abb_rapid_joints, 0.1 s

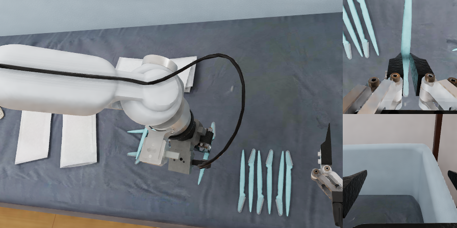R joints -111 81 39 124 15 18 -4, 373 -273 373, 100 3 3, 3 -100 -3, 97. L joints -19 -77 96 -81 26 -15 43, 429 14 97, 7 -8 -99, 14 99 -7, 10. Camera 149 -199 858, 41 34 -84, 16 -94 -30
T_ROB_R: MoveAbsJ [-110.8,81.1,39.4,123.8,15.5,18.0,-4.1], vmax, fine, tool0;
T_ROB_R: g_MoveTo 97.4;
T_ROB_L: MoveAbsJ [-19.0,-76.9,96.4,-81.2,26.2,-15.5,43.0], vmax, fine, tool0;
T_ROB_L: g_MoveTo 10.2;

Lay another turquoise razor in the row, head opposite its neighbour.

T_ROB_L: MoveAbsJ [-12.0,-79.7,93.4,-78.7,26.4,-8.6,44.9], vmax, fine, tool0;
T_ROB_L: g_MoveTo 0.0;
